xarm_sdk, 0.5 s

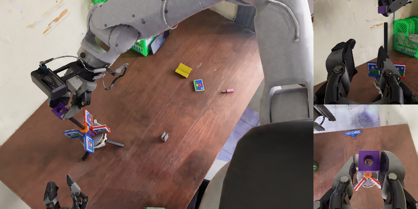R 515 -99 405, 32 81 -50, 93 -37 0, 37. L 458 59 350, 61 -74 28, -75 -65 -9, 31. Camera 229 -14 903, 12 -34 -93, -94 -34 0
right.set_servo_cartesian([514.8, -99.0, 404.6, 179.5, -60.2, 68.7])
right.set_gripper_position(259)
left.set_servo_cartesian([457.8, 58.9, 349.9, -18.1, -72.7, 148.4])
left.set_gripper_position(221)

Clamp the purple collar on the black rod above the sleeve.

right.set_servo_cartesian([513.8, -98.7, 392.0, 179.6, -60.2, 68.2])
right.set_gripper_position(0)
left.set_servo_cartesian([457.5, 59.0, 349.7, -18.2, -72.7, 148.4])
left.set_gripper_position(225)
